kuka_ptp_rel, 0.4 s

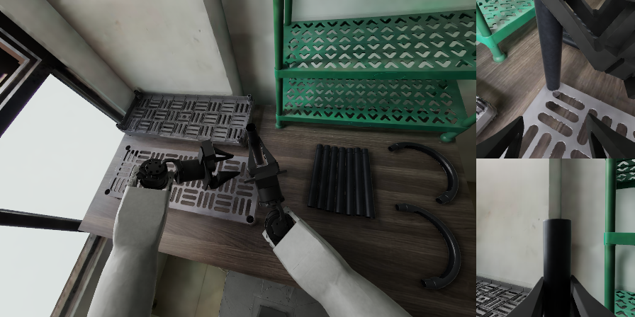R joints -16 -19 61 78 -10 40 -34, 554 90 202, 83 38 41, 42 -91 0, 22. L joints -6 3 9 -95 -24 11 72, 516 158 122, 43 -75 -50, -87 -50 1, 57. Camera 333 -2 623, 37 27 -89, 21 -96 -20

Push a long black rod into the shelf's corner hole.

R: PTP_REL {A1 0.06, A2 0.52, A3 0.16, A4 -1.92, A5 0.21, A6 1.57, A7 -0.11}
R: GRIP(50.2)
L: GRIP(57.7)
